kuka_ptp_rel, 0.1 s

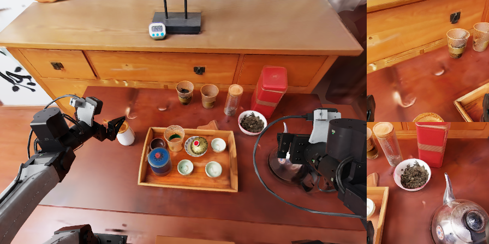R joints 13 52 56 -43 11 7, 284 -281 243, 80 -3 -60, -1 -100 3, 97. L joints 10 68 38 9 32 16, 375 283 198, 87 -40 -31, -44 -90 -7, 97. Camera 13 -1 698, 56 6 -83, 6 -100 -3

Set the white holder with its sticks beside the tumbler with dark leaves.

R: PTP_REL {A1 -0.04, A2 0.10, A3 0.10, A4 -0.06, A5 0.04, A6 0.02}
R: GRIP(97.9)
L: PTP_REL {A1 0.60, A2 -1.08, A3 -2.56, A4 2.63, A5 -0.07, A6 -1.09}
L: GRIP(97.7)
